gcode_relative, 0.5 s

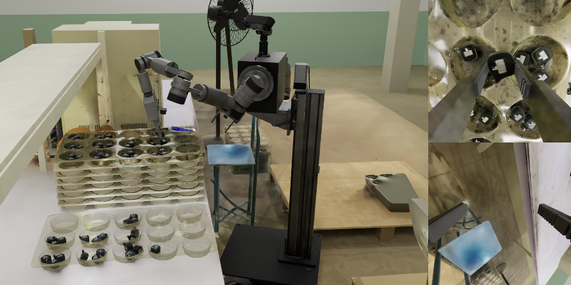R 394 -408 58, 55 -1 -84, 84 -2 55, 92. L 442 411 279, -17 -17 -97, -38 92 -9, 31. Base. Head 59 43. Camera -265 2159 921, 24 -91 -34, -97 -26 0

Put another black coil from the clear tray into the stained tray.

T2 G91 G1 X93.7 Y-2.4 Z3.6 A7.8 B-8.0 C-11.0 S0.0
